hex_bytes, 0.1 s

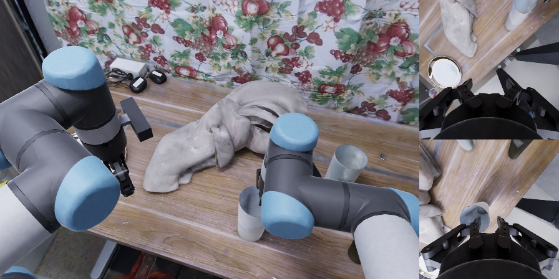R 136 676 361, -2 100 3, 28 4 -96, 42. L -188 561 379, 2 100 3, 50 2 -87, 85. Camera 873, 0 76 65, 100 0 0

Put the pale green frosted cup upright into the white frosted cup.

9437BF7FD800800800830800800800800800800003
